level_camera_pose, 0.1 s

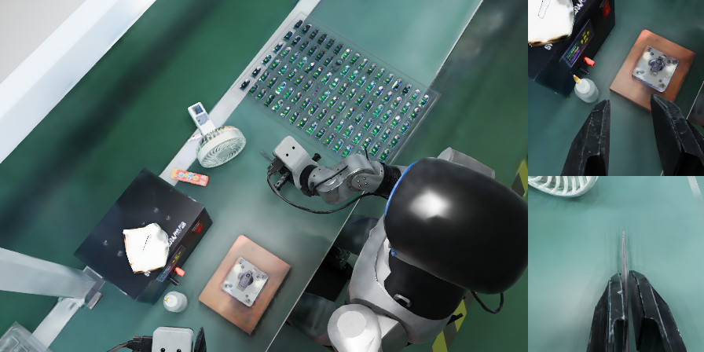R 27 842 330, -59 62 52, 65 -2 76, 4. L -109 652 -16, 5 71 70, 100 -1 -6, 25. Camera 851, 0 94 34, 100 0 0
R507710333441562552565498576004 L473663246505571570600499494025

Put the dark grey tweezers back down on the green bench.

R507710332440562551564499576019 L473663246505571570600499494026
